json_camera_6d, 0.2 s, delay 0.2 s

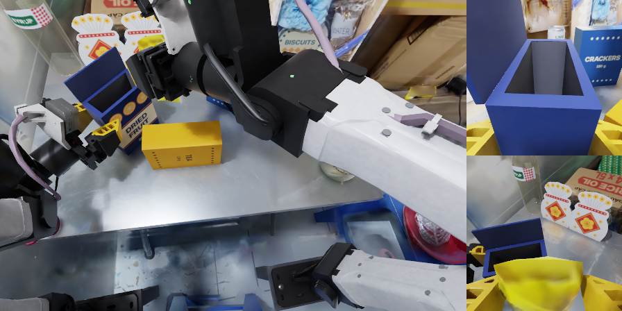R -114 -148 366, -71 -38 60, 69 -57 45, 54. L -252 -74 476, 53 -71 47, 83 53 -15, 49. Camera 551, 9 -41 -91
{"right": {"position": [-0.114, -0.148, 0.366], "rotation": [-0.173, -0.724, -0.668, 0.687, -0.575, 0.445], "gripper": 0.054}, "left": {"position": [-0.252, -0.074, 0.476], "rotation": [0.141, -0.469, -0.872, 0.835, 0.530, -0.150], "gripper": 0.049}}

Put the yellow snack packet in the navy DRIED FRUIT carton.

{"right": {"position": [-0.167, -0.155, 0.346], "rotation": [-0.102, -0.589, -0.802, 0.634, -0.660, 0.404], "gripper": 0.052}, "left": {"position": [-0.254, -0.075, 0.476], "rotation": [0.143, -0.468, -0.872, 0.842, 0.521, -0.141], "gripper": 0.039}}
